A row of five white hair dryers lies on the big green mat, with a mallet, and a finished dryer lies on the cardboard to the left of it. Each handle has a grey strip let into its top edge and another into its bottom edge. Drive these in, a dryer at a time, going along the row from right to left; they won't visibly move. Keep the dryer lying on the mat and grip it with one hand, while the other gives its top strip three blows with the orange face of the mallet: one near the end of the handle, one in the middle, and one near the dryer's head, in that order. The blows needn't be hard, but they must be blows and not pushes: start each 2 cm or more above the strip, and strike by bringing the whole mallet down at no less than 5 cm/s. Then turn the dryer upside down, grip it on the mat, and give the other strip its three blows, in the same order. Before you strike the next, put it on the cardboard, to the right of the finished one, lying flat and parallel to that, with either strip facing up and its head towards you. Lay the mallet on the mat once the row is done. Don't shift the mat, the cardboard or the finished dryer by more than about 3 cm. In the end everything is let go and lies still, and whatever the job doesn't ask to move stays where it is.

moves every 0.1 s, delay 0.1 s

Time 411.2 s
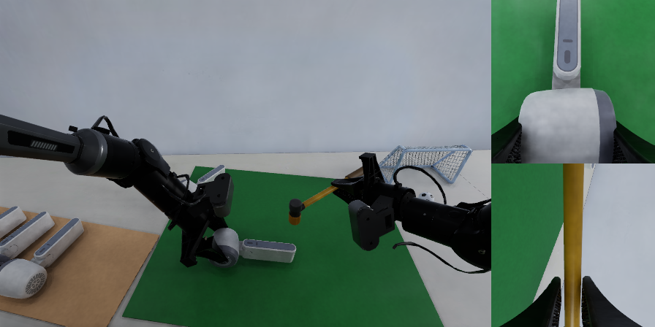C536 R556584351447540575472408529012 L496602326556583497494501400051

R541490498 L528462499501498486500
R541492496501500500490 L531462498501498485500
R540494493500500500490 L533461498501499484500
R540497490499500500490 L534460499501499483500
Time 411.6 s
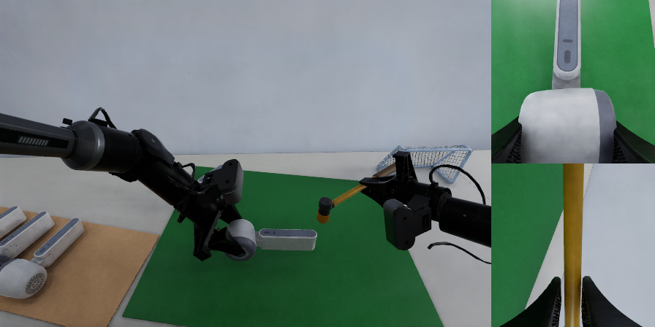C536 R570583350449540576472409530012 L505593324567574497496499400051

R539499488498501500490 L533460499502499483500
R539501485497501500490 L533460499502499483500
R538503482497501501490 L533459498502499483500
R533503482497500501490 L530462499502499484500
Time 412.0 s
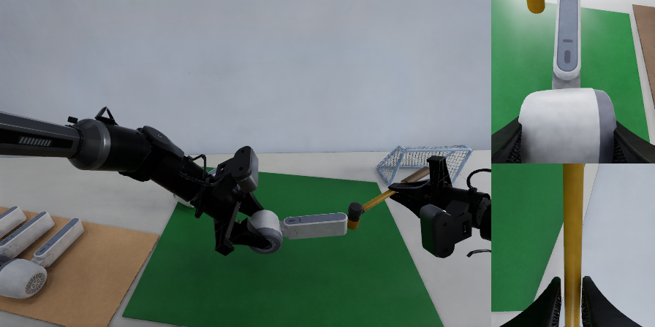C536 R583584346452543576472410533012 L516585322578563497496499400051

R526503484497500502490 L524466500502499486500
R521503486497500502490 L520469501502499488500
R513501491 L512475503483488492500
R507500496 L506481504463477496500
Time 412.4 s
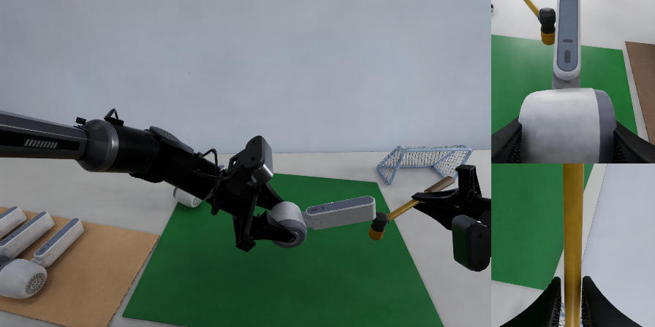C536 R591585341453546575472411537012 L523578321584554497498496400051

R502499499 L502486505448468499500
R501498500 L500488505442465500500
R501498500 L500488505441464500500
R501498500 L500488505441464501500
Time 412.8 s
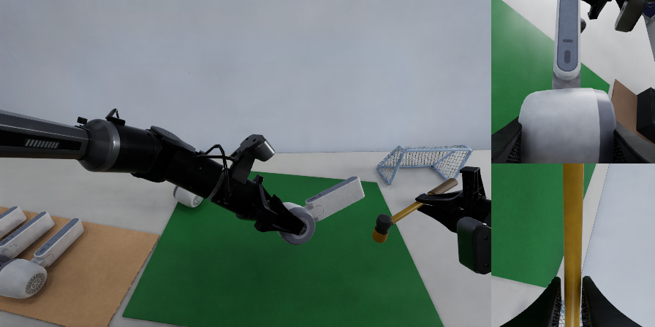C536 R591585341452546575473411537012 L523578322585553496533441426051

R501498500 L499489505441464501500
L499489505441464501500
L499489505441464501500
L499490505441464501500
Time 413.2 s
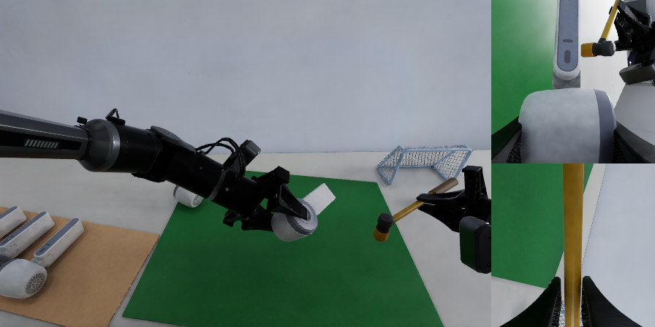C536 R591585341452545575474411536012 L523579323585553493553416506051

L499490506441464501500
L499489506442464501500
L499490506442464501500
L499490506442464502500
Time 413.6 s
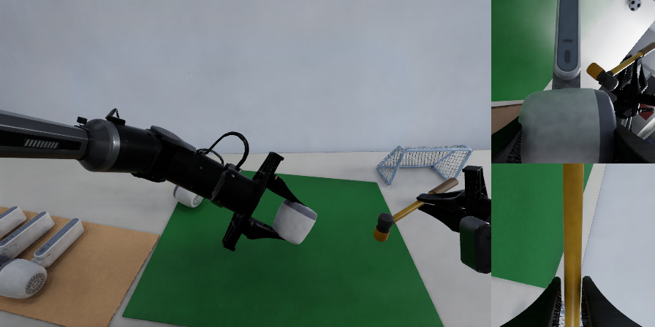C536 R591585341451545575474411536012 L522580322585552492543440568051

L499490507442464502500
L499490507441463502500
L503492510461475498500
L508494513481487494500
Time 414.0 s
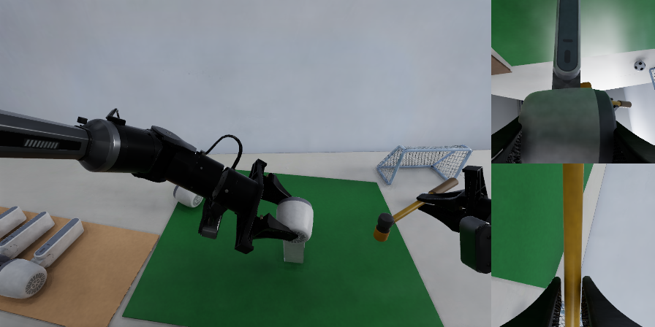C536 R591585341451545575474411536012 L522580321586550492511498599051

L513500518496495489500
L515506522499497485500
L499508521501498487500
L482506519502498491500
